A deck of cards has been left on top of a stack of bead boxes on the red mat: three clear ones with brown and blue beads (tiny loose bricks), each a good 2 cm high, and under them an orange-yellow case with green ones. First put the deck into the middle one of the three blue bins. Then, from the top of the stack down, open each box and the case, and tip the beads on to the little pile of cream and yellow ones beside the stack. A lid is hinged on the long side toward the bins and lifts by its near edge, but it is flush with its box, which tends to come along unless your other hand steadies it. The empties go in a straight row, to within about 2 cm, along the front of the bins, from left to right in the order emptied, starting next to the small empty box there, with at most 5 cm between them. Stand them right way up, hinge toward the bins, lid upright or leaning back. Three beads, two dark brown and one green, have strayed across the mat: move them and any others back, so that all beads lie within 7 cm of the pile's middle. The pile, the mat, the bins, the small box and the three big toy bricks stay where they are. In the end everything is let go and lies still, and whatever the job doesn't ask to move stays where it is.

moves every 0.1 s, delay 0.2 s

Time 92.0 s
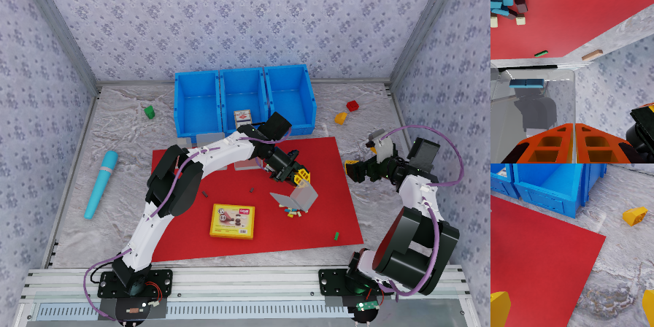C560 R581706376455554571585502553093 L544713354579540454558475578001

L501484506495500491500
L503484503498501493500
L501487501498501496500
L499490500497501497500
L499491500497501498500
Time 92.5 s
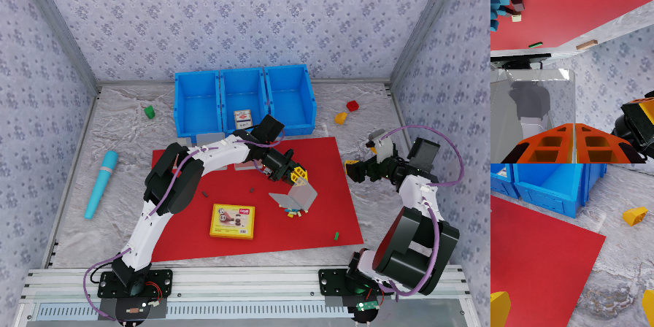C560 R581706376455554571585502553093 L544712356582533453556476579001

L499492500498501498500
L499493501
L499495502
L500495502
L500496501
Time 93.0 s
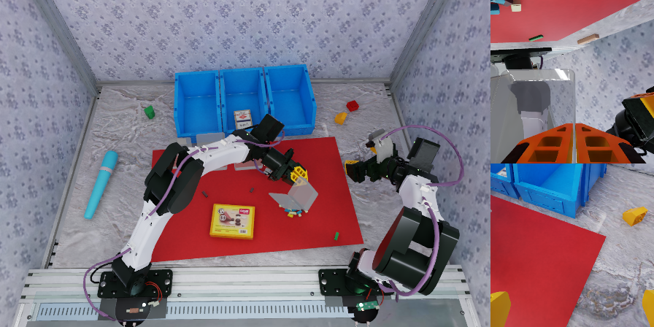C560 R581706376455554571585502553093 L544711355582530451556477580002

L501496501
L501496501
L501496501
L501497500
L500498500
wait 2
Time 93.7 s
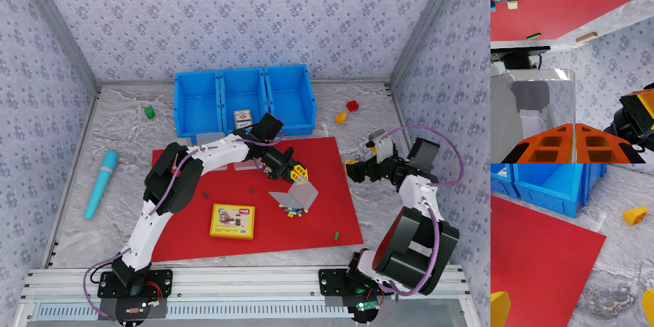C560 R581706376455554571585502553093 L544710356582530451556476580002

L500485495507502501500
L500471491515504502500
L500472492516504502500
L499475490521505503500
L498480484523508505500
L499487484538517493500
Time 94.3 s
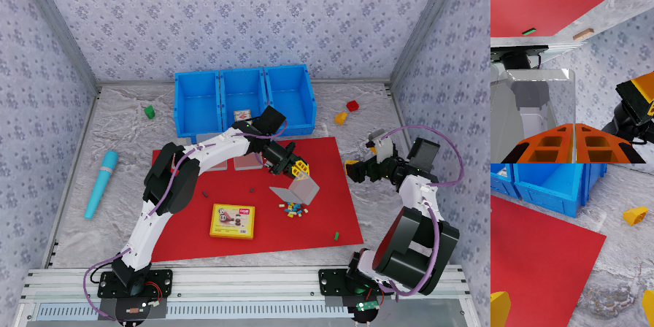C560 R581707376455554571585502553093 L544703357581535453557468576001

L498492486551525481500
L496500490560532472500
L496501494565535467500
L498498494569538463500
L499497495571539461500
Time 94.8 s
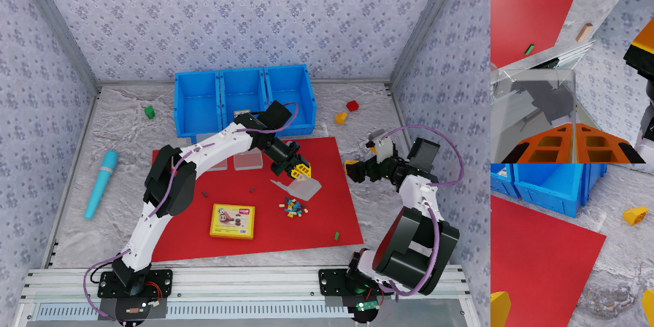C560 R581707376455554571585502553093 L544700354577543453560427533001

L499496495571540460500
L499496495572541460500
L493501506561530471500
L487506517550519482500
L482510528541510491500
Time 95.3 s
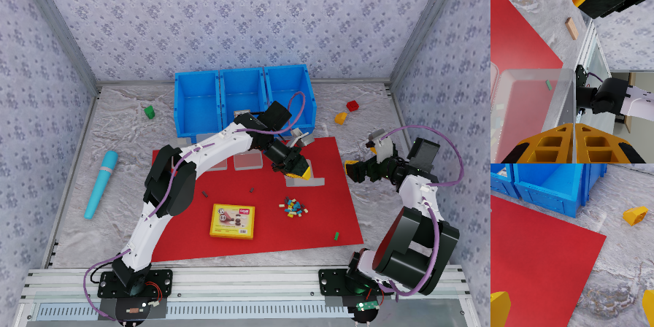C560 R581707376455554571585502553093 L544699353576544452517415449001

L479512534536505495500
L478514539533501498500
L479517538532500499500
L483518536532500499500
L486518537533501498500
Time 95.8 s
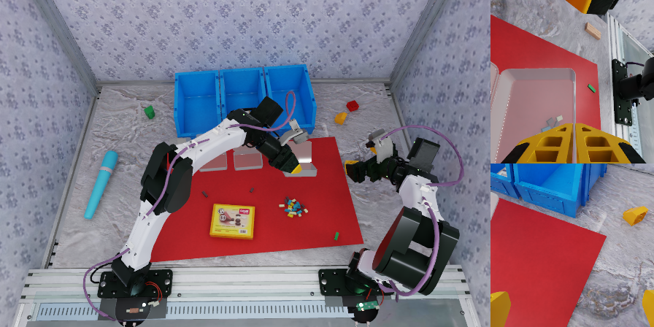C560 R581707376455554571585502553093 L538705364576555464508438422002

L488520537534501497500
L489521537535500497500
L490524534535500497500
L493524533535499496500
L495524531536499496500
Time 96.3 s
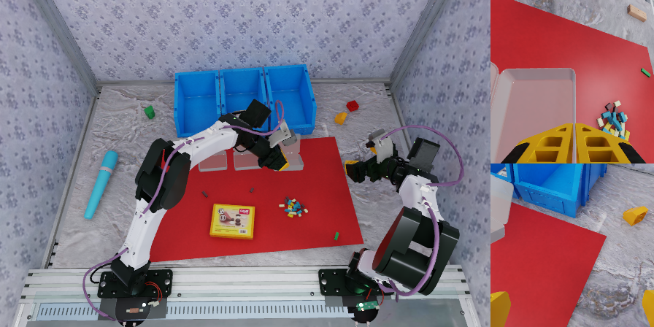C560 R581707376455554571585502553093 L532718373575563480508462408002

L496523530537499496500
L499515527531499496500
L500509525524498496500
L499507520517498498500
L498507515512498498500
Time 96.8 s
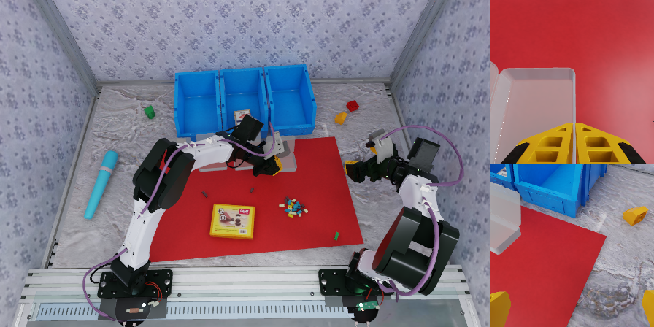C560 R581707376455554571585502553093 L530730378577564496506487401001

L498508512510499499500
L497510508508499500500
L497511507507499501500
L496514506506499501500
L496516506506499502500
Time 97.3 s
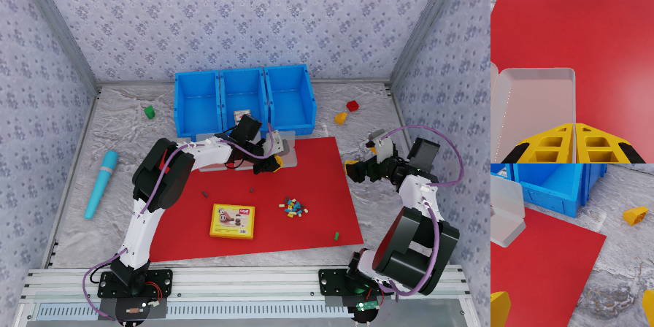C560 R581707376455554571585502553093 L530729381579562500506493400001

L496518505506499502500
L496518505505498502522
L496518505505498502522
L496518505505498502516
L496518504504498502500
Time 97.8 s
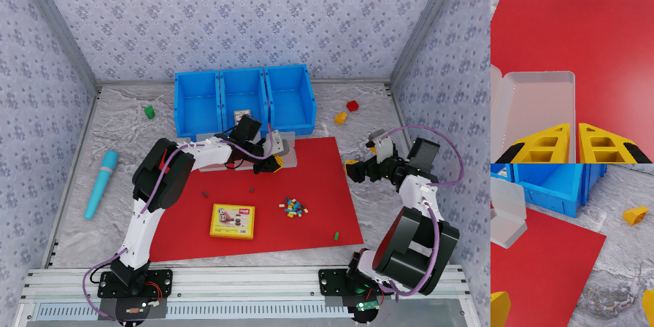C560 R581707376455554571585502553093 L530729381579561501506494400021

L496518504504499503500
L495518503504499503500
L496510503503499502500
L497500502
R487501494500494500500 L497481502
